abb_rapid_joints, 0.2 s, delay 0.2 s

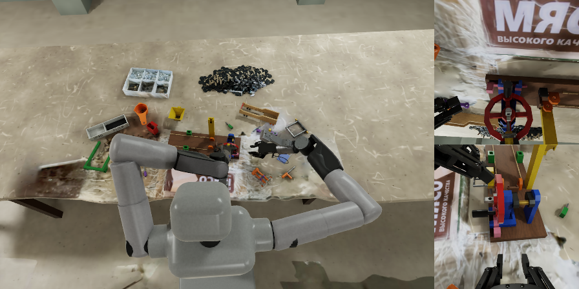R joints 99 80 -115 -99 58 4 48, 429 -209 64, 28 75 -60, 95 -30 6, 27. L joints -128 6 117 -114 10 18 -55, 418 -91 130, 69 -20 -70, 17 98 -11, 11. Camera -122 -22 1145, 48 -1 -88, -5 -100 -1
T_ROB_R: MoveAbsJ [98.5,79.7,-114.6,-99.1,58.5,4.3,47.9], vmax, fine, tool0;
T_ROB_R: g_MoveTo 26.8;
T_ROB_L: MoveAbsJ [-128.0,5.7,117.5,-113.5,10.5,18.1,-54.9], vmax, fine, tool0;
T_ROB_L: g_MoveTo 11.4;

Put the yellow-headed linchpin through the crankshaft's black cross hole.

T_ROB_R: g_MoveTo 27.2;
T_ROB_L: MoveAbsJ [-126.7,5.0,117.9,-114.2,12.3,19.8,-55.4], vmax, fine, tool0;
T_ROB_L: g_MoveTo 0.0;
